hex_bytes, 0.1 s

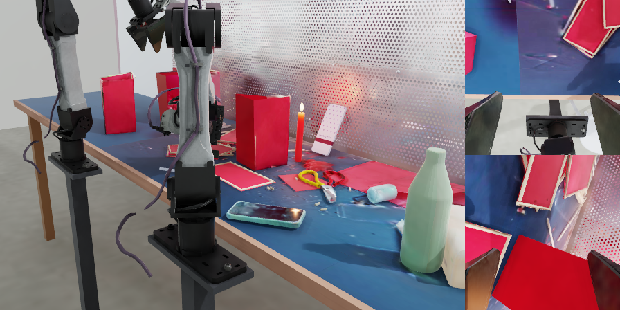R -45 319 1165, -3 50 87, 11 -86 50, 87. L -248 91 1382, 38 88 29, 62 0 -79, 87. Camera 399, 0 30 95, 100 0 0

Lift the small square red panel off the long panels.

7FF7F38417FD8297BE000800800800800800800000
